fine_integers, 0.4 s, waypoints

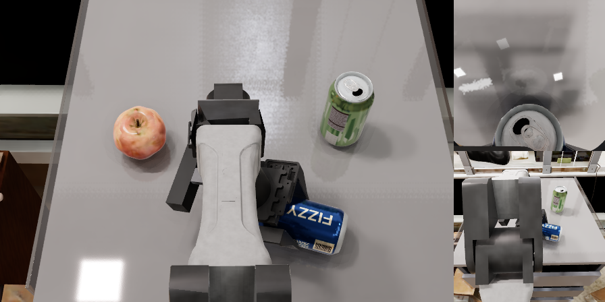R 458 -92 31, -3 -35 -94, 96 -28 7, 63. Camera 150 6 756, 50 1 -86, 1 -100 0
45790,-9181,3071,22953,16940,-3449,6318

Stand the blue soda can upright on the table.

46236,-8586,5559,24292,16000,-988,5742
